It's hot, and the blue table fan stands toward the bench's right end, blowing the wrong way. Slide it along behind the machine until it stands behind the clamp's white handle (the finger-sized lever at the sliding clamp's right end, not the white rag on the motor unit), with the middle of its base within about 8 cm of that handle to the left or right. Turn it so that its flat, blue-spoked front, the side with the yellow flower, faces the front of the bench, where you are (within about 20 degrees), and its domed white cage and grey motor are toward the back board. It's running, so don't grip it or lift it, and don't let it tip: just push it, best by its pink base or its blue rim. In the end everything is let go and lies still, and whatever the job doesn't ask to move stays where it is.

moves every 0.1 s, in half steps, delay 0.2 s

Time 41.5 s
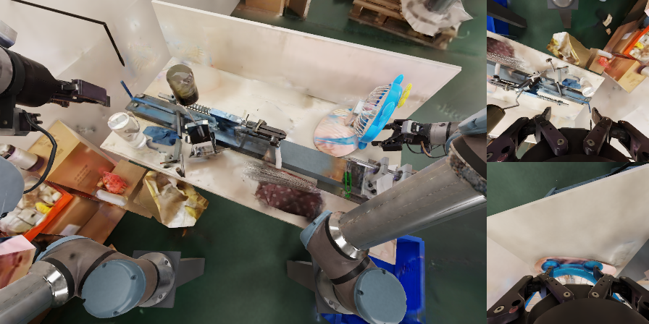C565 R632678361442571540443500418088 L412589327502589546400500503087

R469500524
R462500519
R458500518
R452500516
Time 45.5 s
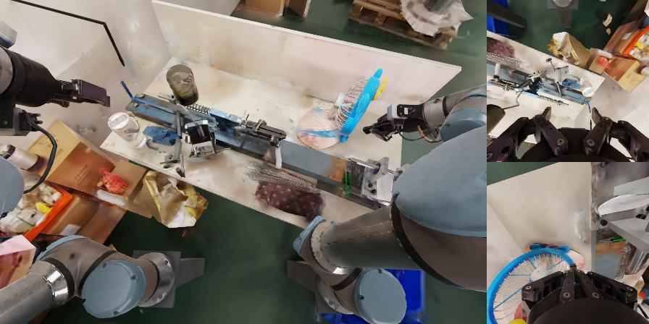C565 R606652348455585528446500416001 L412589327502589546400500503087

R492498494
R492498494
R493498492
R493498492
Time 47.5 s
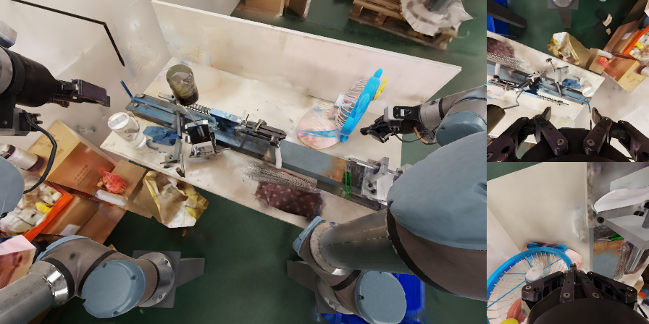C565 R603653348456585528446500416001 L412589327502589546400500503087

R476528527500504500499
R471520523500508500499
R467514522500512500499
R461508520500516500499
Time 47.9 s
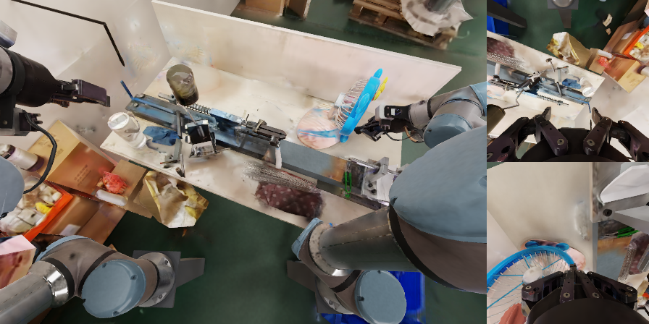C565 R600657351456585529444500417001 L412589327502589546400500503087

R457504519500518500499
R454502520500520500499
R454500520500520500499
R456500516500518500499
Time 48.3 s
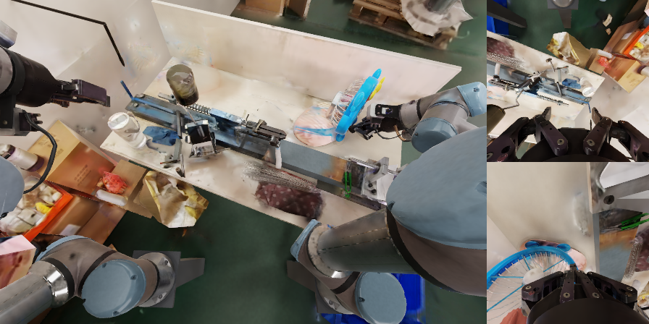C565 R596658354458585532439500421001 L412589327502589546400500503087

R458500518500520500499
R457500519500520500499
R457500519500522500499
R454500520500524500499
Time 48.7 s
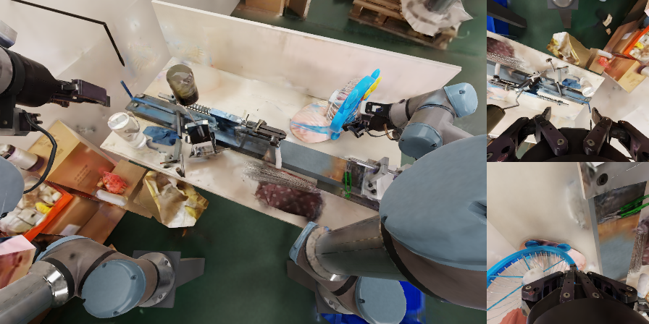C565 R591658356461585535433500426001 L412589327502589546400500503087

R454500520500524500499
R461500517500522500499
R461500517500522500499
R461500517500522500499
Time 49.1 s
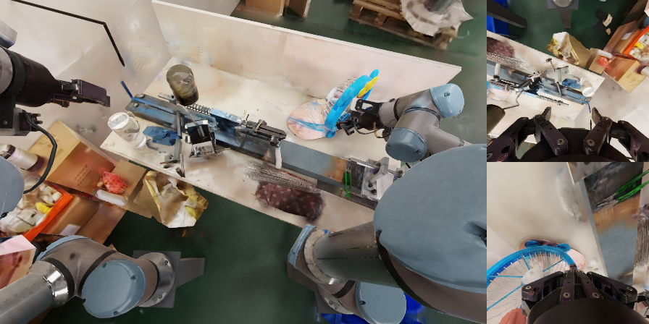C565 R585658358465585539426500433001 L412589327502589546400500503087

R458500518500524500499
R455500518500524500499
R454500520500526500499
R464500517500520500499
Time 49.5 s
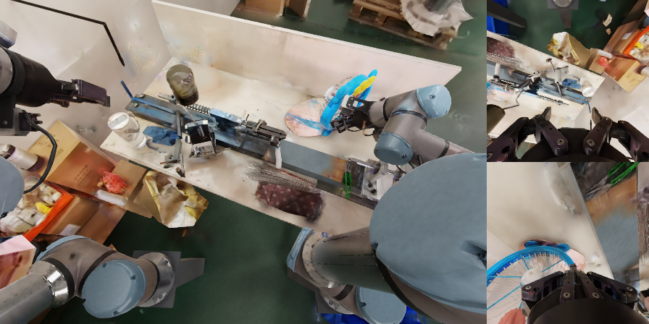C565 R580658360469585542420500440001 L412589327502589546400500503087

R464500517500520500499
R464500517500522500499
R461502517500524500499
R458502518500524500499
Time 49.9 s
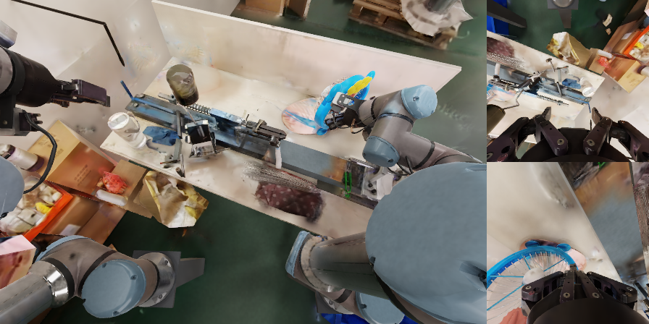C565 R576658362473585545415500448001 L412589327502589546400500503087

R455502518500526500499
R466502514500520500499
R465502515500520500499
R465502518500522500499
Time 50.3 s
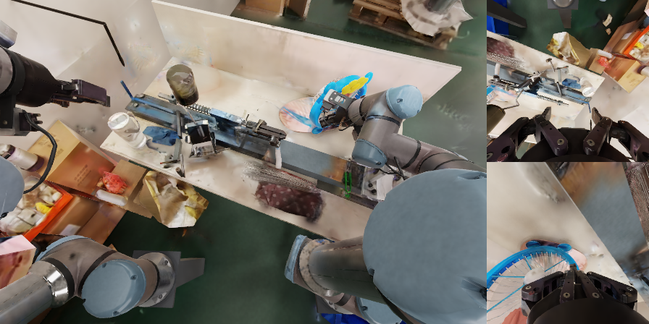C565 R571658364478585547410500457001 L412589327502589546400500503087

R461502520500524500499
R460500522500524500499
R459500523500526500499
R468498521502520501499
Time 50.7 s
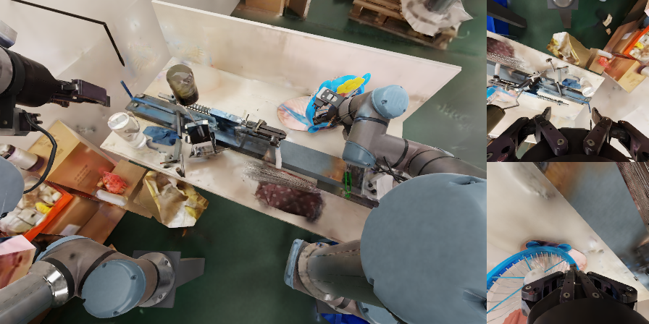C565 R566658366482585549406500466001 L412589327502589546400500503087

R468498521502520501499
R467498522502520501499
R464500523500524500499
R462500526500526500499
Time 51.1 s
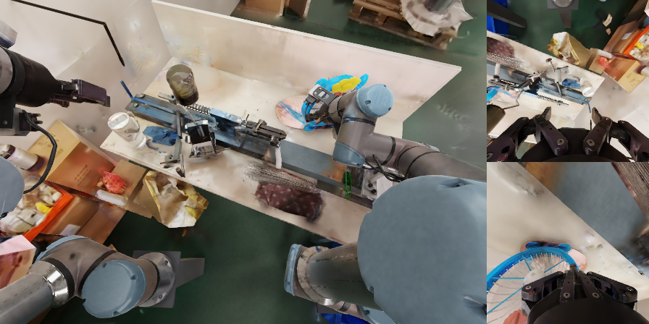C565 R562658368486585551403500474001 L412589327502589546400500503087

R460500525501526498499
R459498526501526498499
R459498526501526498499
R458498528500528500499
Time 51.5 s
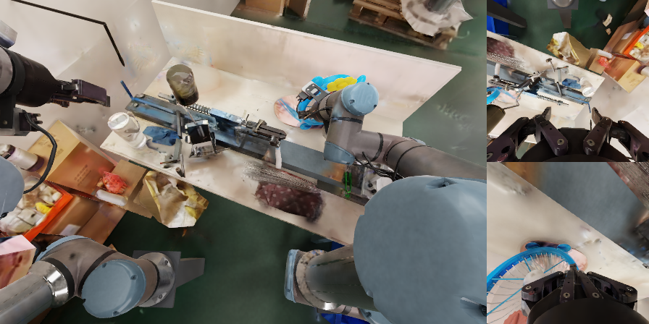C565 R558658371492585552401500485001 L412589327502589546400500503087

R459500529500528500499
R459500529500526500499
R460500527500526500499
R459498529500528500499
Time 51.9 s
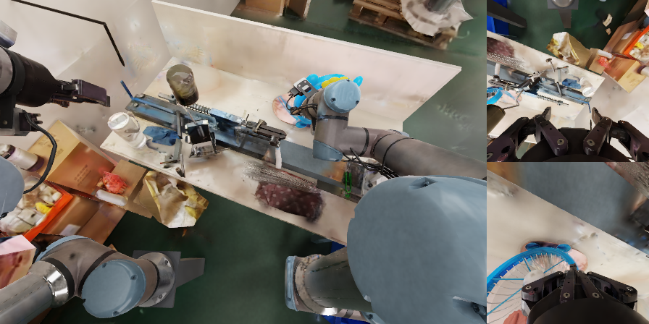C565 R553658374498585552400500496001 L412589327502589546400500503087

R459498529500528500499
R459500529500528500499
R462500526500526500499
R469500524501522498499
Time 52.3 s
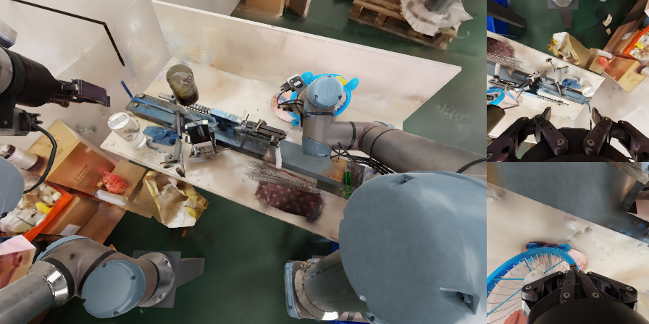C565 R548658377504585552400500507001 L412589327502589546400500503087

R475500519501518498499
R480490502501512498499
R486480489500508500499
R486450466500504500540
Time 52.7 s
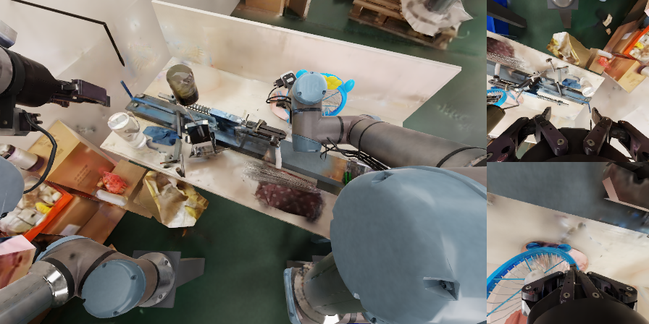C565 R544658380509585552401500516001 L412589327502589546400500503087

R487418449500502500540
R485384435500502500540
R486358425500500500540
R486338428500500500540
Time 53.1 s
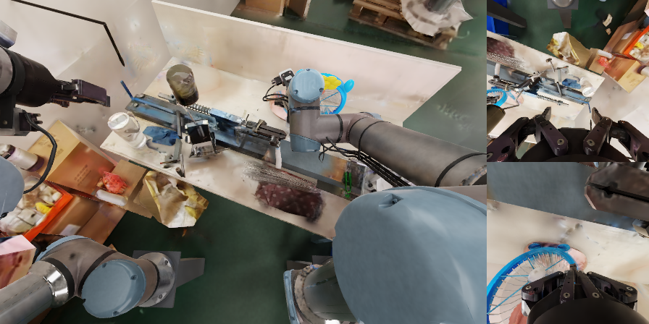C565 R542651375509585552402500518011 L412589327502589546400500503087

R491370444500500500540
R491360450500500500540
R492356458500500500540
R493342461500500500540
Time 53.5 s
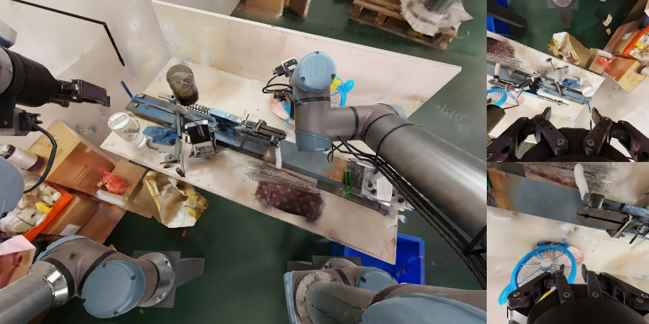C565 R541634367509585552402500518047 L412589327502589546400500503087

R494374472500500500526
R496412482500500500512
R497448490500500500507
R499472494
